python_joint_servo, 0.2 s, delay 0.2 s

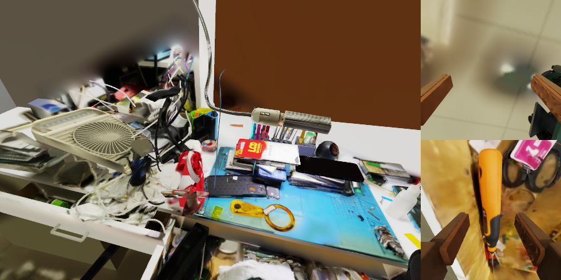R joints 71 98 91 113 31 18 -92, 402 -232 -9, -25 10 -96, 90 -35 -27, 40. L joints -85 -90 105 -103 18 47 -21, 236 419 -385, 15 0 -99, 2 -100 0, 72. Base. Camera 368 1 529, 82 0 -57, 0 -100 0
right.servo_j([1.239, 1.703, 1.597, 1.972, 0.535, 0.318, -1.607])
right.gripper.move(0.040)
left.servo_j([-1.488, -1.578, 1.825, -1.805, 0.310, 0.815, -0.365])
left.gripper.move(0.072)
base.move(0.000, 0.000, 0.000)

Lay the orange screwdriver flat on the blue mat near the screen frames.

right.servo_j([1.170, 1.691, 1.618, 1.969, 0.544, 0.243, -1.628])
right.gripper.move(0.038)
